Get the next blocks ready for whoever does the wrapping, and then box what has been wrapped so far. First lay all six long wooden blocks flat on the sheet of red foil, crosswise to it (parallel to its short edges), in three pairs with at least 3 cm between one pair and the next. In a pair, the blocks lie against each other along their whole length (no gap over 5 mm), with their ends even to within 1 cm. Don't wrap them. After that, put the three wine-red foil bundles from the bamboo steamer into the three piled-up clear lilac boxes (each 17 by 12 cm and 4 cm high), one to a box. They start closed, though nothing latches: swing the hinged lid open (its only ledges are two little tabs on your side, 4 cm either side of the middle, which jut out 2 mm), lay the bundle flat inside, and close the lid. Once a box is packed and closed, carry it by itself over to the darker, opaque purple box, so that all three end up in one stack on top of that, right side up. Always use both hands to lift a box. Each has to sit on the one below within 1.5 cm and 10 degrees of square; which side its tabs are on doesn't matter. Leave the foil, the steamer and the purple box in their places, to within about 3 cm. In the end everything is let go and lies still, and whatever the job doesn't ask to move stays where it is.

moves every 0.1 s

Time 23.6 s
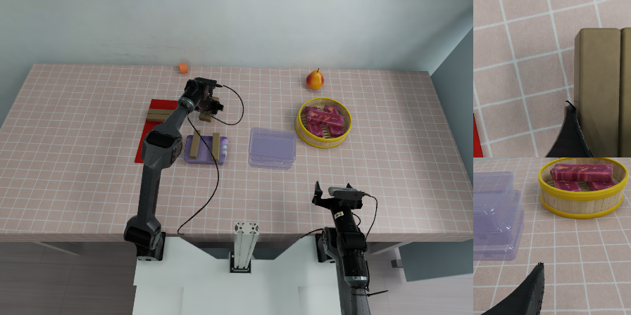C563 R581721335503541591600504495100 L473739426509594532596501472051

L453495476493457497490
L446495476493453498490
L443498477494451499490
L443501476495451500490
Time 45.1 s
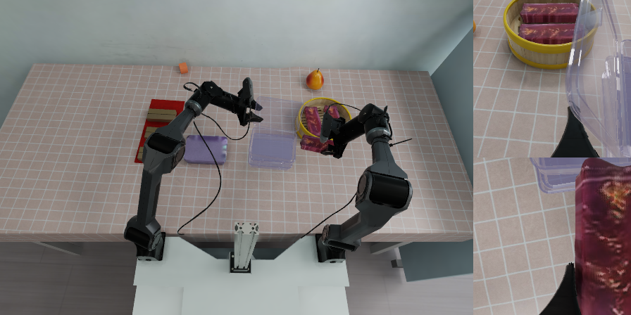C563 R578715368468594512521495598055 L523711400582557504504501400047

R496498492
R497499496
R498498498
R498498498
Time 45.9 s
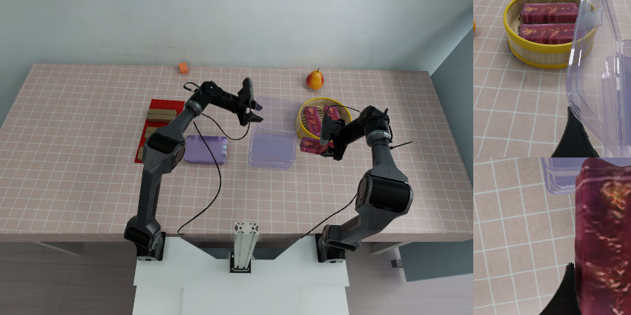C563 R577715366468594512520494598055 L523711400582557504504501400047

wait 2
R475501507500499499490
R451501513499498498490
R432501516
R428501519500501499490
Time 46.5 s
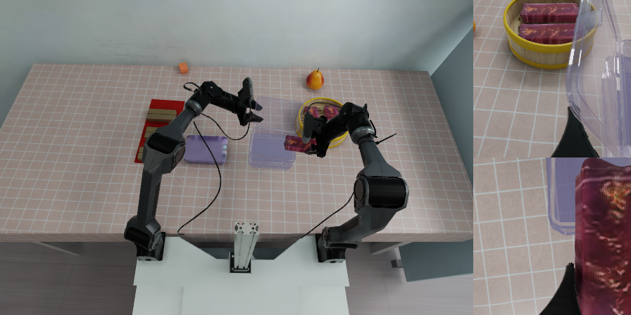C563 R560714369468594510515495599055 L523711400582557504504501400047

R433503517
R439503516500503500490
R453505514500504500490
R463507513501504500490
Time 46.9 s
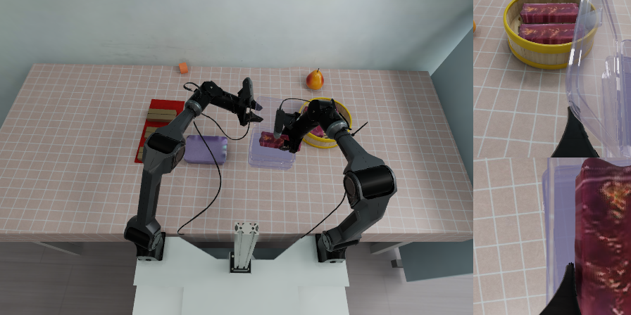C563 R540715373467594510516495599055 L523711400582557504504501400047

R478516509500503499490
R488524506499502499490
R496528505
R500531503
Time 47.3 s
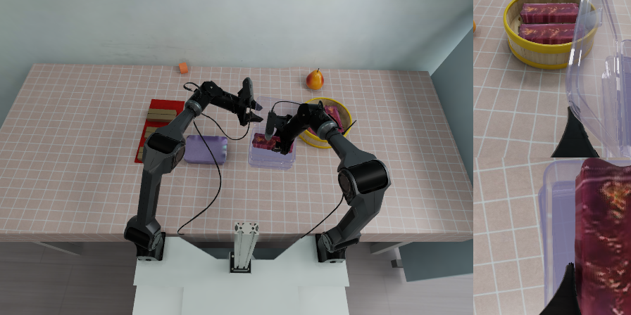C563 R536720374468594510517495598055 L523711400582557504504501400047

R500527503
R500523503
R499515503500500500514
R500509503500500500511
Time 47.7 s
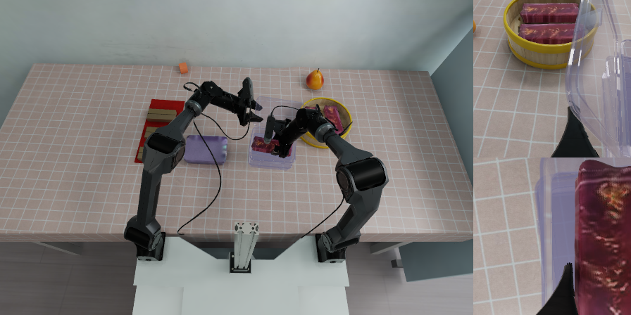C563 R536726374468594511518495598061 L523711400582557504504501400047

R504488503500502500506
R508468505501504501500
R519468502498517506486
R529475498495528511486
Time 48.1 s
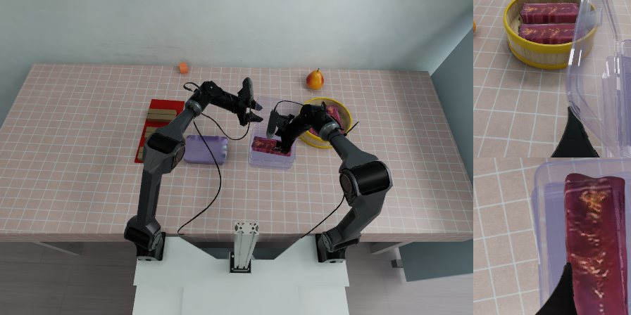C563 R538719375465593514526495597055 L523711400582557504504501400047

R539490496492539516478
R543499495491545519484
R544501498493549520480
R545500500494550521487
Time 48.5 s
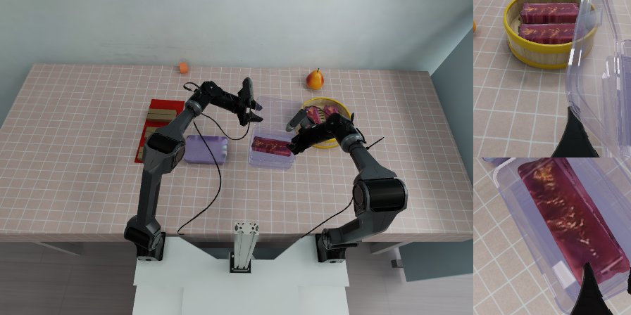C563 R551718371456586525567512573027 L523711400582557504504501400047

R541504501493550521486
R538509502492549521492
R527522501488547521494 L501490487500502500500
R520531501485545522500 L502480474499504500500
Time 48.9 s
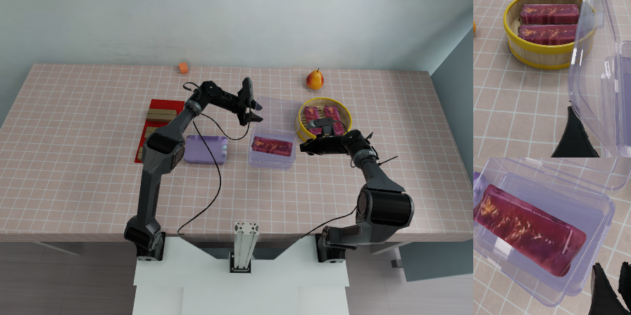C563 R560721371455579541589536528015 L523710399582557504504502400047

R512524501489530515500 L498481465499501499508
R508514502494517508500 L497487459499497499508
R505507502497507502500 L492502461499492499521
R504505502498503500500 L488513468500488500517
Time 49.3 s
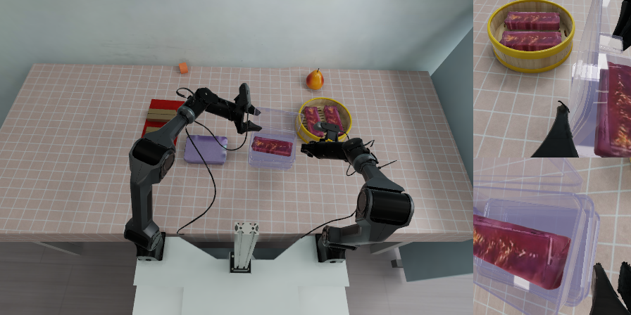C563 R562725371455577545588546509015 L521704388583556505506500400062

R503505501498502500500 L475524478496480501516
R503505501 L466531485492474503508
R503505501 L462536488482466505491
R502504500 L461539489473461506488
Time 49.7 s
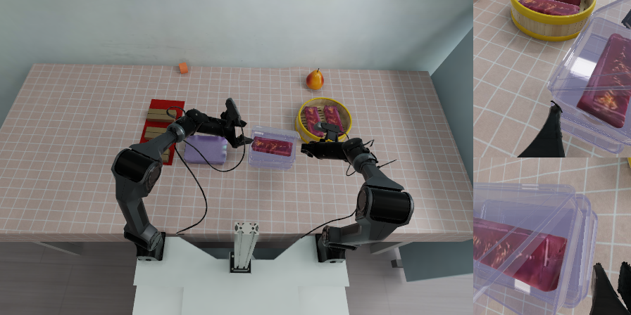C563 R562726371456578545588546507015 L510713380576561523537490408069

R502502500 L468536494469458504467
L477532496469458501473
L495529506474460498460
L509527515478462496473
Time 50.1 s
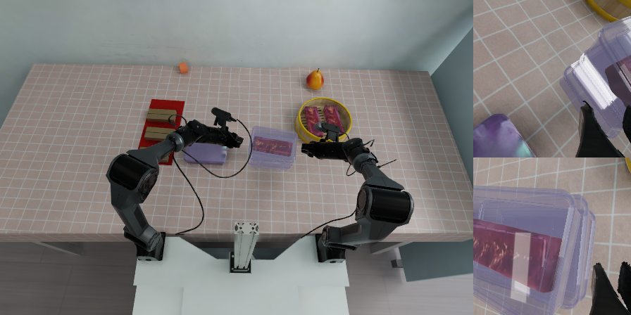C563 R562726371456578545588546506015 L503721380564570532570466437028

L510520514486475498486
L506515509493487500500
L501509504498497501500
L501506501
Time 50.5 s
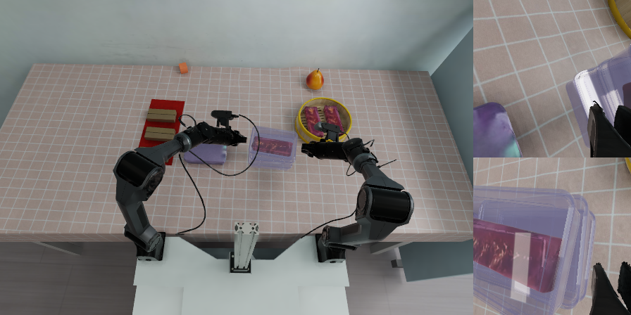C563 R562726371456578545588546506015 L506724383558573537580457458014

L501506501
L501506501
L500505501
L500504500
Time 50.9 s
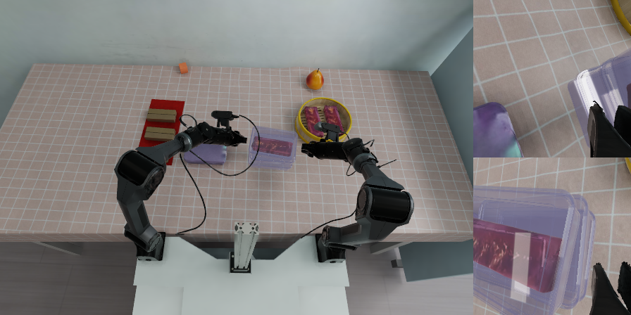C563 R562726371456578545588546506015 L506726383557573536581458459014

hold
hold
hold
hold
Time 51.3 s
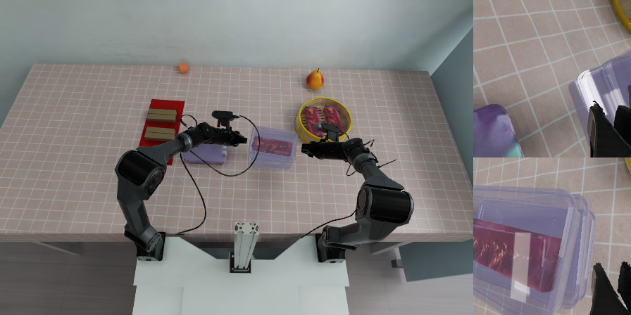C563 R562726371456578545589546506015 L506726383557573537581458458014

hold
R489498500 L509500498
R479496501501500500500 L518500497500501500500
R474496502501499502500 L523499493499502499500
R474495502500498503500 L523498490498503499500
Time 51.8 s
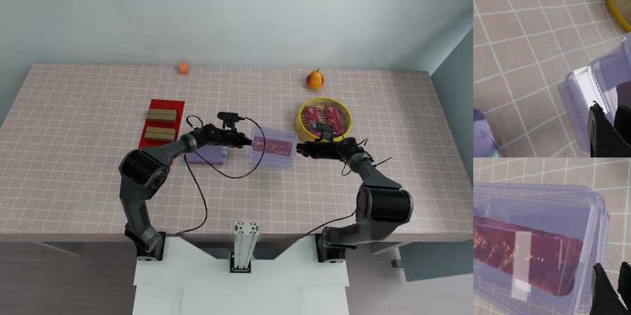C563 R558726371456578544588546506015 L510726382558574536580459456014

R477491499500497504500 L521493487498503497500
R477488497500497506500 L520488485498503496500
R477479495500495506500 L518479484498504497500
R477470495500495505500 L516471483498505497500
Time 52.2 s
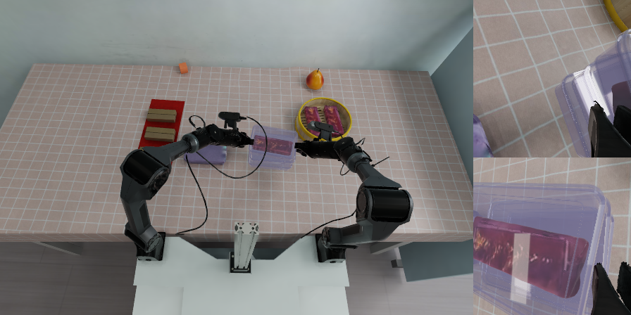C563 R557725372457578545589546505014 L511725382557573537581459457013

R465469497500495504500 L500471483497504497500
R453472498499494504500 L485475483496503497500
R438477499499493505500 L470482483496502497500
R431480500500493504500 L463487483496502497500
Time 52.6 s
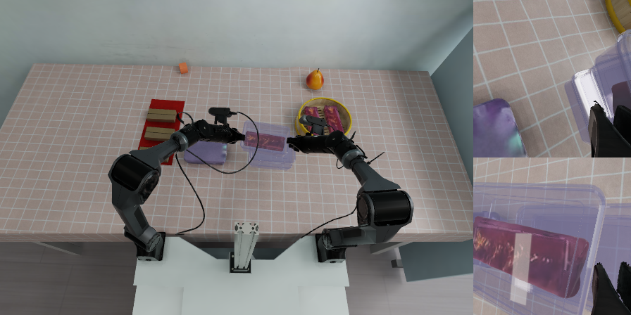C563 R547719373456578544588546507014 L501720382556574538582458460013

R427482502501494504500 L460489483497502496500
R426483504502495504500 L460489484497502496500
R425484504502495504500 L459489484498503495500
R423484505503494504500 L459489485498503495500
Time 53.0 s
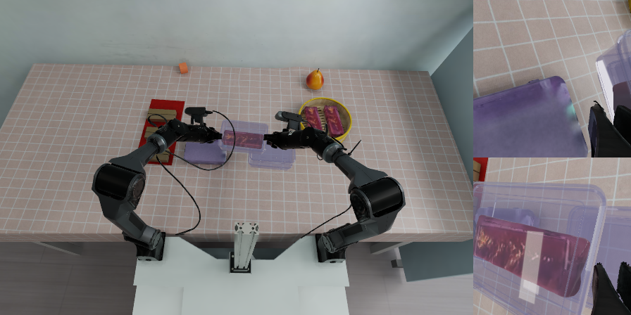C563 R527718375453578541588546511014 L481719383554574540584459464013

R422485505503494504500 L459491485498503494500
R422485505503494505500 L460492485498503494500
R428490504504495505500 L466500485497503494500
R433495503504496505500 L473506486496504494500
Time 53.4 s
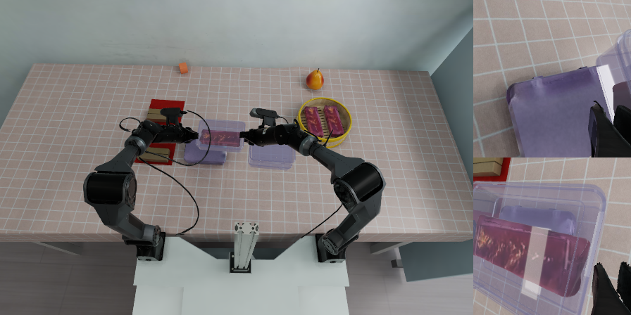C563 R508719378452578539587546515014 L462720383552574543585459468013

R443503502504496505500 L483513486497505494500
R450507502505497505500 L490519487497506493500
R456511502505497505500 L496524488497506493500
R458513502505497505500 L498526490498505493500
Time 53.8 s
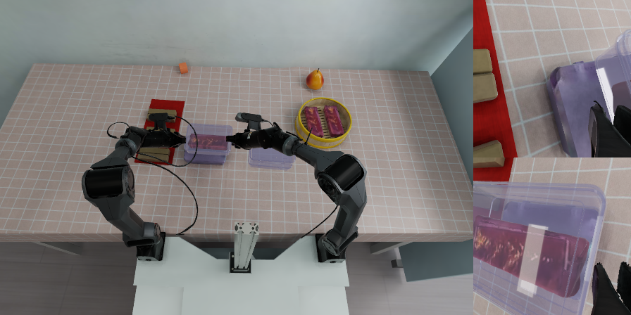C563 R497727378451579537587546516014 L451727382551574543586459469013

R467513501504497504500 L501524492499505494500
R475513500504498503500 L504521494500504495500
R483507502504498503500 L507515495500503495500
R489503504504499503500 L508511496500502496500
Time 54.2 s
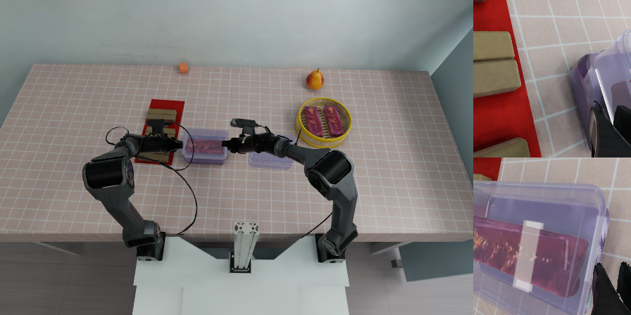C563 R494736379452580537588545517014 L448735383551574544586459469013

R494500503503499502500 L503504499500501497500
R498499502502500501500 L499500502500500499500
R505496502 L494497501
R510493502 L488496501500499498500
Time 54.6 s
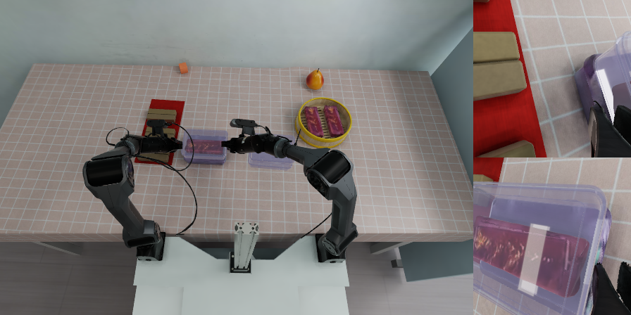C563 R494736379451579537587546518014 L447736383550574545586460469013

R515491500 L485491500500500499500
R520488501501502501500 L483487499
R514488500 L490488499
R506489500 L496491498
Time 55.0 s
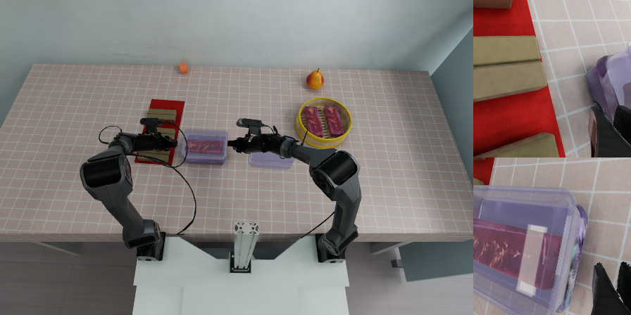C563 R500735379452579538588545517014 L442734384550574545587461469013

R500490500 L500493498
R498491499 L501493498
R498491499 L501493499
R499491499 L501493499
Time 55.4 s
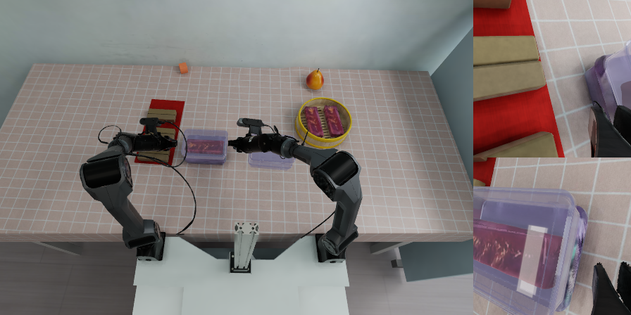C563 R500735379452579538588545517014 L442734384550574544586460469013

R499493499 L501495499
R499496499 L500497499
hold
hold
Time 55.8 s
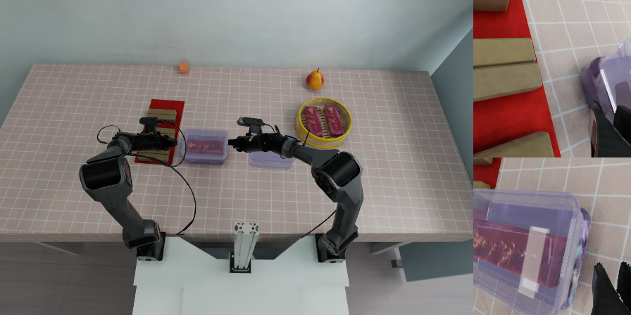C563 R500733379451578539587546517014 L442733383551574544586459468013

hold
hold
R519483510503499498509 L506488483504493505514
R539465520506498495509 L511475466509485511514
R557458528507499492514 L524475459512485512520
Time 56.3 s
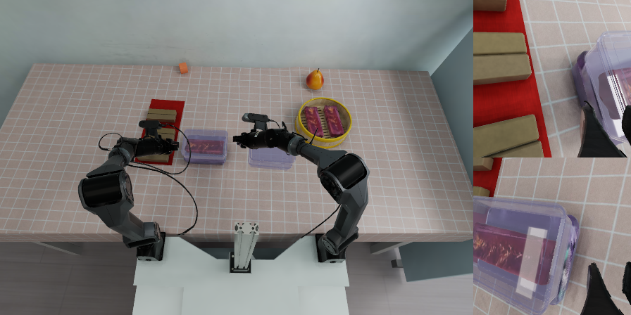C563 R507727382453578540588544518024 L444727377542574552590468472029

R564460531507499490510 L533480462513488510514
R568469531505500488516 L546492469511495507519
R570477531503501487512 L556499473509501505512
R573489531500502485518 L561507476506504505516
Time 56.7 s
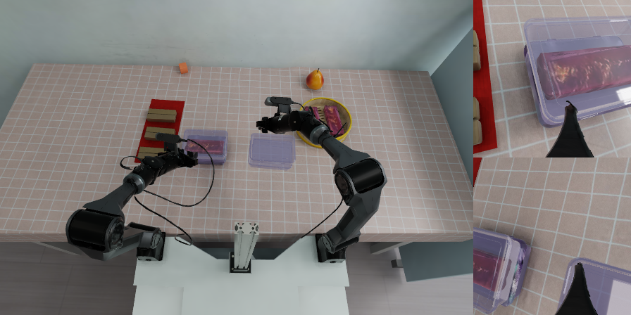C563 R529717392462582544593533519045 L462723365537570562593479469053

R575498532498503484513 L562511478505505505511
R575505532495503483515 L561512483505503505512
R576512532493502483510 L561513488506501505507
R575521531490502483510 L559514494509497505505
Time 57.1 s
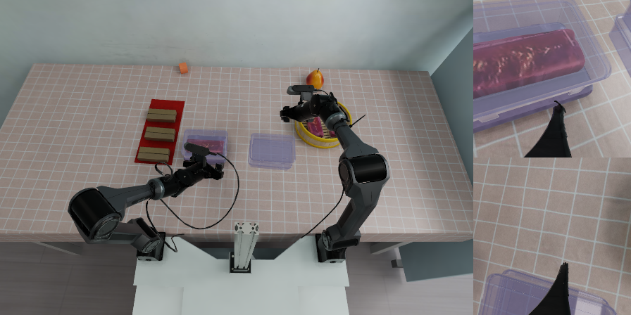C563 R553717401478589541597518514065 L484727358537568563591486461068

R574525530489502483506 L558515497511495506500
R572530527487501484500 L555517499514492506500
R570533525486501485500 L553519501516491505500
R548524516490500490500 L551517502520488502500
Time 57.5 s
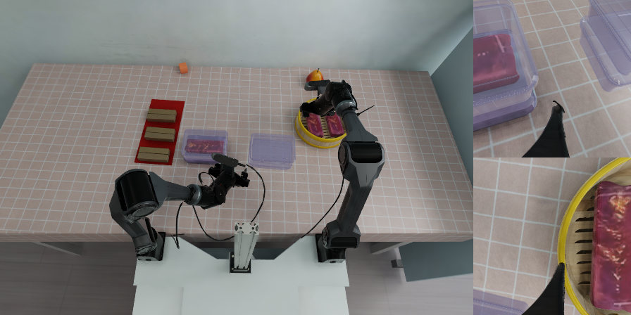C563 R576725410493596529599504511069 L503733357530561574593497464069

R525515507494500494500 L551515503522487499500
R509507502498500497500 L533508503517490498500
R502503503 L513503502510494499500
R501503503 L500500502505497500500
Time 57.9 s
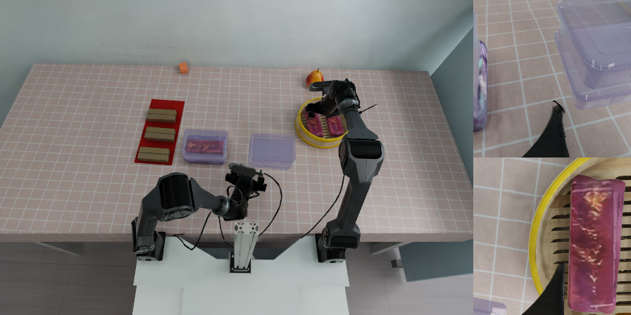C563 R580727410495597525599502511069 L514736357525548584596500472069

R501503503 L497499502503498501500
R501503502 L498500501502498501500
R500503501 L498500501502498501500
hold
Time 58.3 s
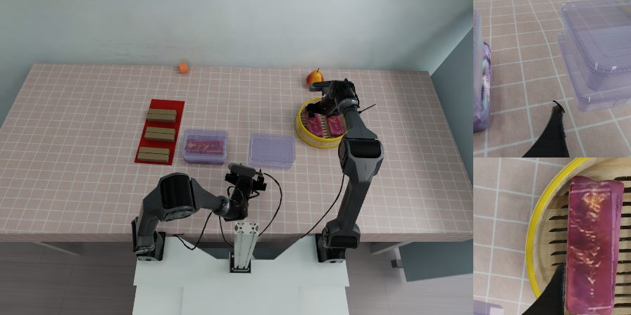C563 R581728410496597525599501511069 L514736357524547585596500473069

hold
hold
hold
hold
R500513502 L501503508
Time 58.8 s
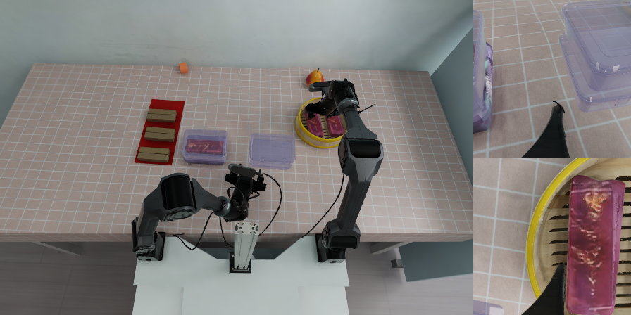C563 R581728411496597525599501511069 L514736358523547585596501474069

R500527503500502501500 L501505516
R498535504 L501506520
R495537503499501501500 L502505520
R495530502 L503504515
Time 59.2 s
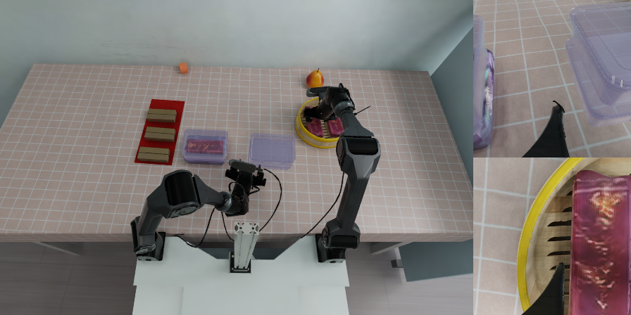C563 R580738412496597525599501510069 L514737363522546586597502475069

R496523501 L503503512499501500500
R498514500500500500472 L502494508
R499508499500500500472 L501486506499500499500
R501502500500501501484 L500480504
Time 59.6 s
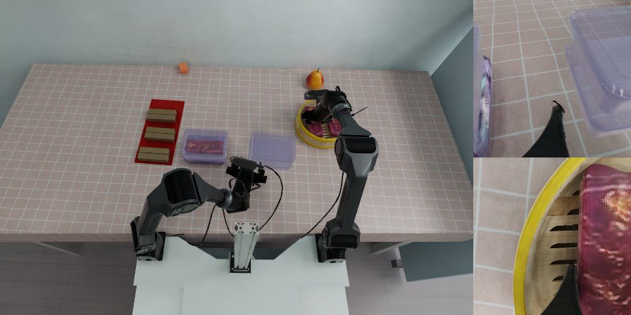C563 R580742412496597525599501511054 L515736365522546586597502475069

R504499500500501500488 L499476504
R502481500501501500488 L499473505
R498463500501500501488 L499470507
R499455494501495500490 L500465513498503499500
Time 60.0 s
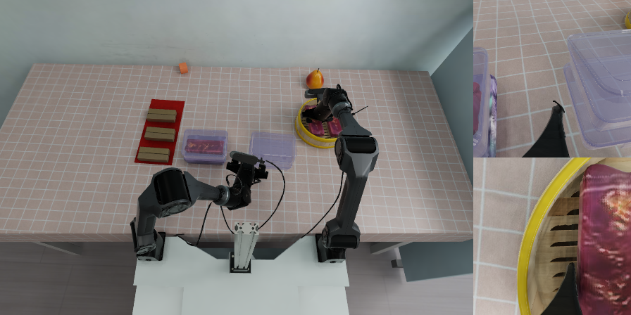C563 R580738412496597524599501511054 L515728366522546586597501475069

R502451488501490500490 L500462517497505499500
R501462473500477498490 L501460527494517499500
R498474461498466497490 L502460533492528499500
R497484452498458496490 L504469541492537502500
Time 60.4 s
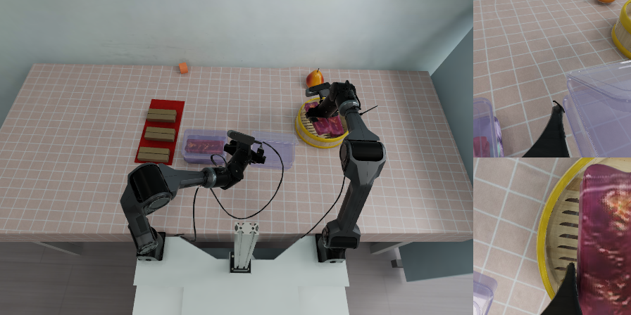C563 R579727405493597522593498537054 L515717376536553577591497459069

R496491448497455497490 L508476544495543504500
R496495447498453498490 L512486544499548506490
R496496447499453499490 L514494542502551507490
R495497446501453501490 L515507534504553506485
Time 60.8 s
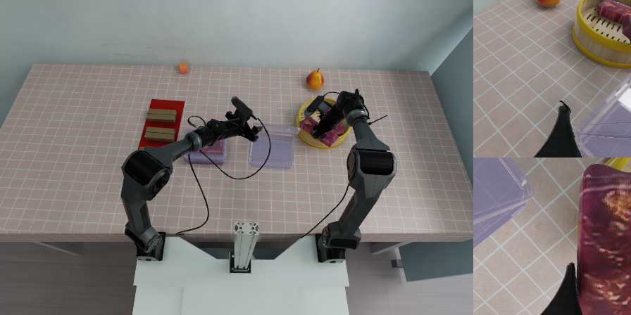C563 R578726388485598514562498578054 L519712394565556551562500421058

R494497446502453502490 L513515527503551504490
R495498447504453502490 L511522516502546502491
R495499448505453503490 L510526509501541501495
R497498464504469503490 L505518500500527500500
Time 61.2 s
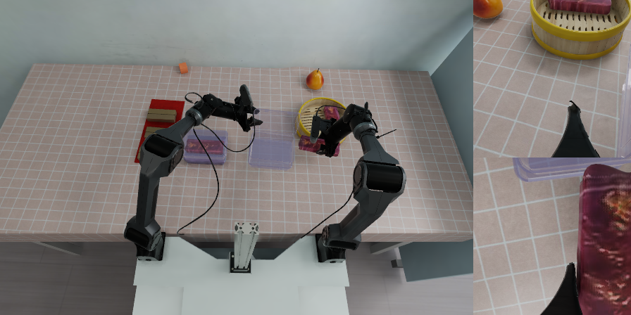C563 R577726373478597508516495599054 L523720403581557517520502402046

R497498480502484503490 L501508495500515500500
R498497492501496502490 L499500494500506500500
R498497495 L498496496500503500500
R498497495 L498496497
